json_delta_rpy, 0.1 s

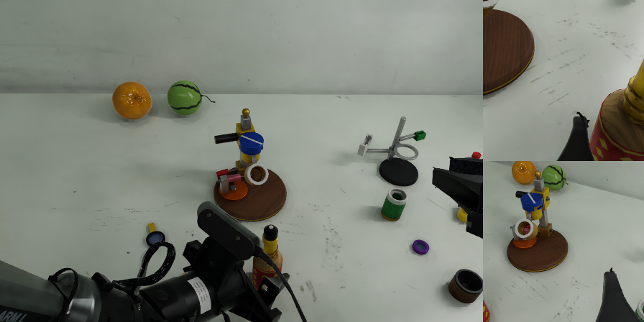R 355 -225 201, 79 53 -31, 56 -83 -1, 26. L 326 -9 56, 61 -61 -50, -70 -71 1, 60. Camera 18 28 527, 74 -2 -67, -1 -100 1

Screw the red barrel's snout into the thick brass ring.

{"right": {"grip": 0.25}, "left": {"position": {"x": 1.6, "y": -0.9, "z": -1.1}, "grip": 0.61}}
